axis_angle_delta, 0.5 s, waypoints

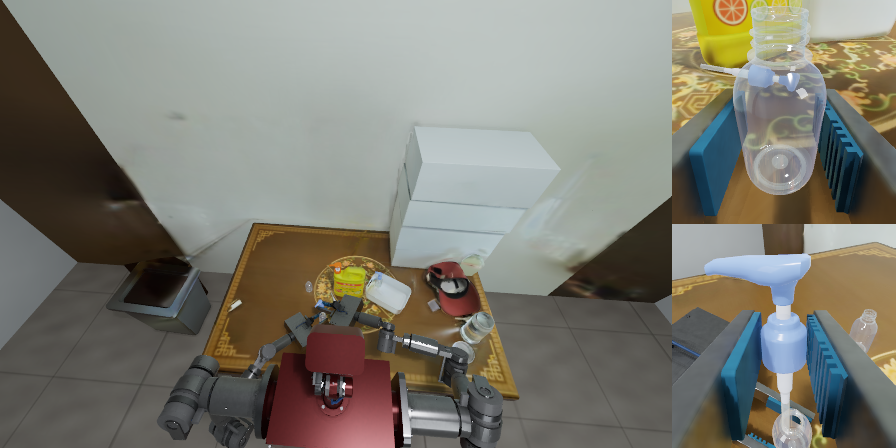R 396 77 167, 35 87 -34, 92 -39 -4, 21. L 400 80 39, 67 -70 -24, -73 -69 0, 32. Camera -114 -7 1245, 68 4 -73, 8 -100 1

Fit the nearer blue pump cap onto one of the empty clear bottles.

right position: -0.1 0.5 -0.3; rotation: 0.23 -0.89 0.40 2.3; gripper: 1.5
left position: -0.2 -0.2 0.0; rotation: -0.08 0.93 -0.36 0.3; gripper: 2.7
